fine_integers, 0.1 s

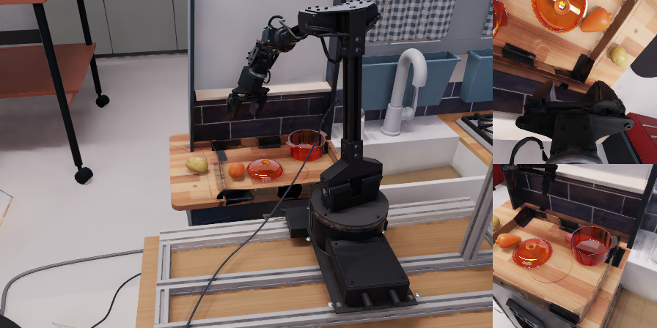R 313 139 120, 11 32 -94, -52 82 22, 53. Camera -553 226 558, 83 -9 -55, -11 -99 -1
31319,13929,12024,-7735,28086,4194,5280

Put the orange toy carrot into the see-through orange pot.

30886,14106,12007,-6796,28424,4051,5280
